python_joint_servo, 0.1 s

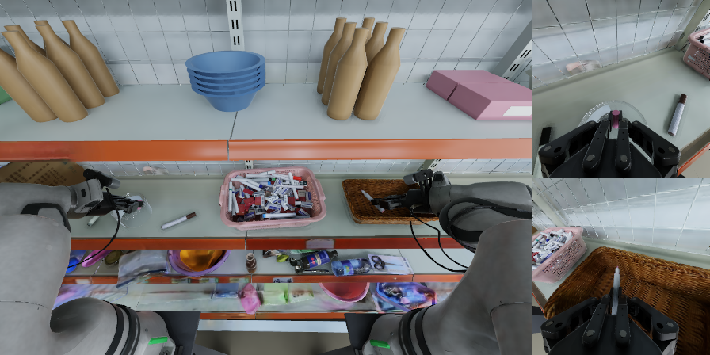R joints 64 -66 -126 -151 -61 170 -36, 420 -403 41, 51 51 -69, 49 -84 -25, 13. L joints -70 -46 131 -155 50 188 45, 402 483 45, 57 -28 -77, -42 -91 2, 15. Camera -28 0 622, 70 1 -71, 1 -100 -1
right.servo_j([1.111, -1.152, -2.194, -2.639, -1.063, 2.959, -0.633])
right.gripper.move(0.013)
left.servo_j([-1.223, -0.811, 2.287, -2.713, 0.865, 3.276, 0.790])
left.gripper.move(0.015)

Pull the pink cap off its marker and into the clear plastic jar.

right.servo_j([1.132, -1.125, -2.206, -2.635, -1.074, 2.989, -0.601])
right.gripper.move(0.000)
left.servo_j([-1.232, -0.789, 2.295, -2.713, 0.864, 3.276, 0.788])
left.gripper.move(0.000)
